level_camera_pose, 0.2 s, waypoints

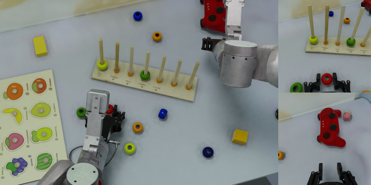R 202 767 488, 6 74 67, 100 0 -8, 33. L -80 822 318, 11 52 84, 99 0 -13, 29. Camera 842, 0 91 41, 100 0 0
R550692372506574567600500492033 L480706330511552584599500487029

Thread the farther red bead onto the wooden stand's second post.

R550692372506574567600500492032 L480706329511553584599500487017
